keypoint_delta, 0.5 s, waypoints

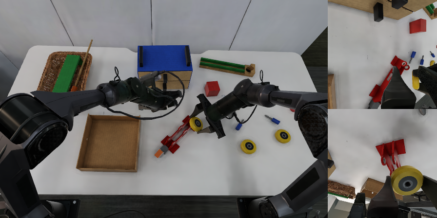R 146 652 292, -52 85 -7, 40 18 -90, 58. L 41 615 351, 55 80 26, 82 -57 1, 40. Camera 733, 3 88 47, 100 -3 0

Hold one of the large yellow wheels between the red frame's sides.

R469543570455439478404426547 L500500500504497500497502500
